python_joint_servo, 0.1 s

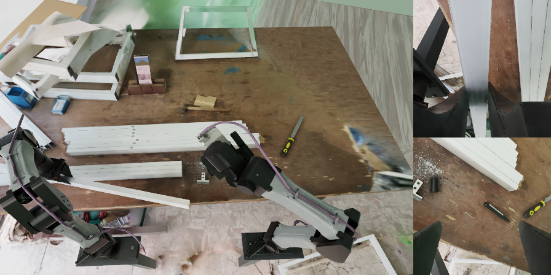R joints 55 71 78 -56 37 1, 242 -138 278, 79 10 -60, 43 -80 43, 87. L joints 38 98 88 -83 -1 -40, 223 459 154, -5 -1 -100, 97 -22 -5, 19. Camera -120 -45 978, 53 -2 -85, -3 -100 1
right.servo_j([0.966, 1.232, 1.369, -0.984, 0.640, 0.023])
right.gripper.move(0.087)
left.servo_j([0.655, 1.705, 1.533, -1.447, -0.023, -0.693])
left.gripper.move(0.019)

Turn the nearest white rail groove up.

right.servo_j([1.200, 1.321, 1.289, -0.772, 0.943, -0.112])
left.servo_j([0.414, 1.652, 1.528, -1.460, 0.003, -0.931])
left.gripper.move(0.000)
